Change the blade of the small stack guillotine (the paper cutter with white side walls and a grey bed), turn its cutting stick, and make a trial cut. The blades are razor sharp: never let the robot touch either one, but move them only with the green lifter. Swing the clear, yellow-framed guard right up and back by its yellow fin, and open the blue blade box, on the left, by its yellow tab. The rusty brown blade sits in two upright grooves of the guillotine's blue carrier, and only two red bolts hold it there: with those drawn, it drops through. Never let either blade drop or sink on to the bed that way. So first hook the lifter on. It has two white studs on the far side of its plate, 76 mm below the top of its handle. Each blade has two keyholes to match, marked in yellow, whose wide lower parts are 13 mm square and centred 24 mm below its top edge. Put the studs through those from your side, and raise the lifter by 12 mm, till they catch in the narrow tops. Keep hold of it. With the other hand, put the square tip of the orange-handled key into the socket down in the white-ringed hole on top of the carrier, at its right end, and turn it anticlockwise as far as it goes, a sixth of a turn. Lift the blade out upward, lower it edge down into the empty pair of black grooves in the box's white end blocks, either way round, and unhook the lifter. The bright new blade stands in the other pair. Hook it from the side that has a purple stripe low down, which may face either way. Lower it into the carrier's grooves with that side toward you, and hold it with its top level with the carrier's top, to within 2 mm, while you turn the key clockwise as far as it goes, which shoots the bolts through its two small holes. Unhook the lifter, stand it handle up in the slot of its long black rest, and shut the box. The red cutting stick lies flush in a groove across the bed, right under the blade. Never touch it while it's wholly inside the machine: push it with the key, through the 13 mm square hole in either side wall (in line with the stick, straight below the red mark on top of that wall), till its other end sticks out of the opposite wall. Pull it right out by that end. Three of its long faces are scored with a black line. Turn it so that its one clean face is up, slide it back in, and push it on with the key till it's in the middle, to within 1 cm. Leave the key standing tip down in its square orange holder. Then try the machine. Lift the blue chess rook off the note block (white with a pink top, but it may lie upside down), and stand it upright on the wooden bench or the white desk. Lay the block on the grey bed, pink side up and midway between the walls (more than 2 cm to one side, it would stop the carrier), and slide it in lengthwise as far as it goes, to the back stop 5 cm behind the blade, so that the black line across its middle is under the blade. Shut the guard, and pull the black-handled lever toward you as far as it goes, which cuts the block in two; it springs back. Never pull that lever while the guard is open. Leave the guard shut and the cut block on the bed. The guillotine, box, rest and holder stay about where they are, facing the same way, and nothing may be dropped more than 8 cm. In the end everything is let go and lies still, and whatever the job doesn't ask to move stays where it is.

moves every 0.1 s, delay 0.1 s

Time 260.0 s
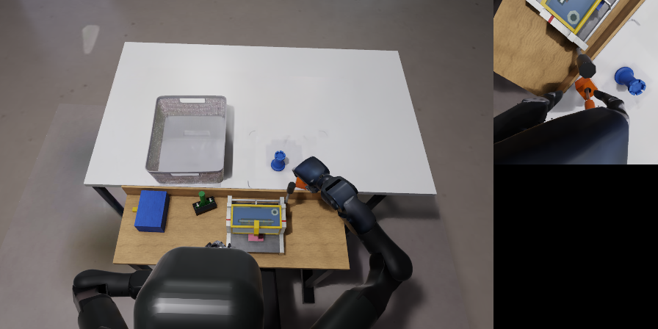C562 R546738363496600508438491578040e595719294 L478777322498552586600500502056e389752284

hold
hold
hold
hold
